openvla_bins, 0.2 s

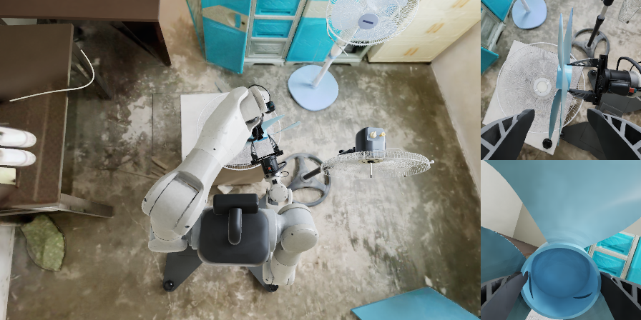R 89 -91 1203, -32 -94 10, 93 -34 -15, 71. L 45 -129 967, 15 7 99, 40 91 -12, 55. Camera 1409, 7 -27 -96

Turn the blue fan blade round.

128 128 128 128 128 128 95 128 128 128 128 128 128 169
